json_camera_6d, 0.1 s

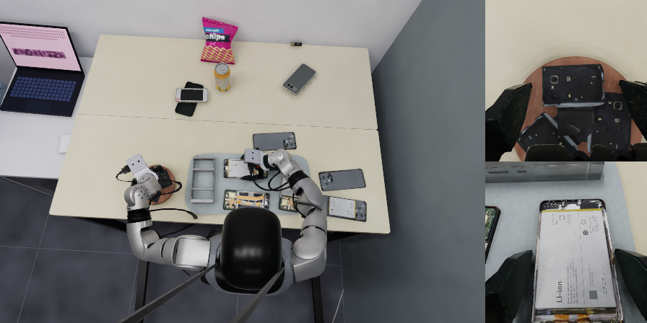R 2 23 1048, -79 22 57, 1 -93 37, 75. L -334 44 1003, -33 -17 93, 83 -51 21, 81. Camera 1009, 1 -34 -94
{"right": {"position": [0.002, 0.023, 1.048], "rotation": [-0.609, -0.295, -0.736, 0.010, -0.931, 0.365], "gripper": 0.075}, "left": {"position": [-0.334, 0.044, 1.003], "rotation": [-0.443, -0.841, -0.310, 0.832, -0.514, 0.207], "gripper": 0.081}}

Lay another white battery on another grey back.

{"right": {"position": [0.002, 0.023, 1.048], "rotation": [-0.609, -0.295, -0.736, 0.009, -0.931, 0.365], "gripper": 0.073}, "left": {"position": [-0.334, 0.044, 1.003], "rotation": [-0.443, -0.841, -0.310, 0.832, -0.514, 0.207], "gripper": 0.082}}
